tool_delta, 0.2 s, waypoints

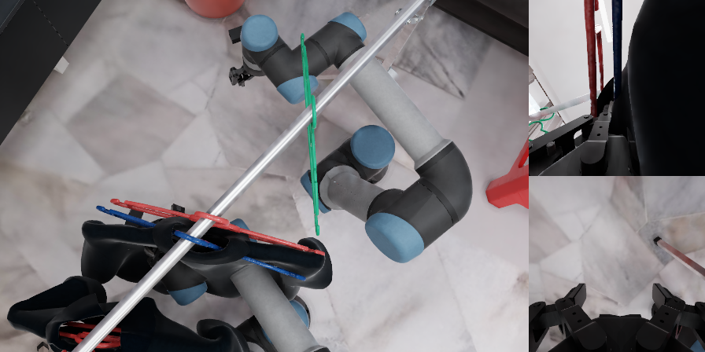R -12 1557 519, -1 100 1, 94 0 35, 85. L -163 1193 99, 31 -95 -3, -32 -7 -95, 8. Camera 1869, 0 99 17, 100 0 0

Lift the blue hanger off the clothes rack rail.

R500500500 L500501501501499500492
